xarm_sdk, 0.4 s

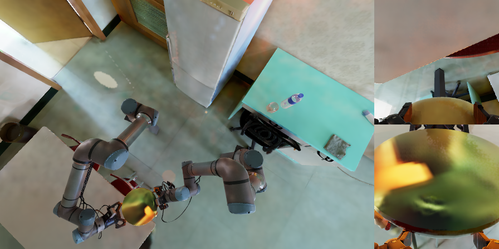R -503 43 92, -48 51 -72, 73 69 0, 87. L -636 179 101, 48 -51 -71, 72 69 0, 88. Camera -171 -55 1366, 18 8 -98, 39 -92 0
right.set_servo_cartesian([-503.3, 43.3, 91.5, 179.9, -44.1, 133.3])
right.set_gripper_position(849)
left.set_servo_cartesian([-636.3, 179.2, 101.2, -179.9, 44.7, 133.6])
left.set_gripper_position(850)

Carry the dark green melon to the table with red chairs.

right.set_servo_cartesian([-537.7, 48.6, 96.8, 180.0, -44.6, 130.6])
right.set_gripper_position(850)
left.set_servo_cartesian([-660.3, 187.9, 101.5, -180.1, 45.0, 130.3])
